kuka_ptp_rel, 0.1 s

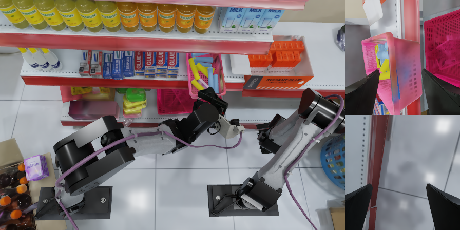R joints -34 146 37 52 18 46, 256 -477 222, 25 -54 -80, -97 -14 -21, 80. L joints -62 117 64 30 -18 66, 322 -165 515, 68 -63 -38, -46 4 -89, 62. Camera 9 -3 1184, 35 -5 -94, -2 -100 4

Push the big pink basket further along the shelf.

R: GRIP(80.3)
L: PTP_REL {A1 -0.04, A2 0.05, A3 -0.02, A4 0.02, A5 0.11, A6 -0.03}
L: GRIP(62.2)
